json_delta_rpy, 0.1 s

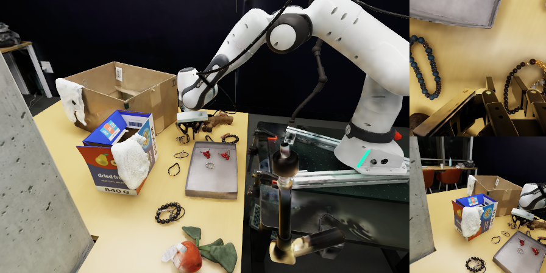R 672 -161 20, -1 1 -100, 94 35 -1, 28. Camera 404 752 683, 17 -80 -57, -98 -21 0

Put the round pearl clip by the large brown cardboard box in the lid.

{"arm": {"position": {"x": 0.3, "y": 0.1, "z": 0.1}}}
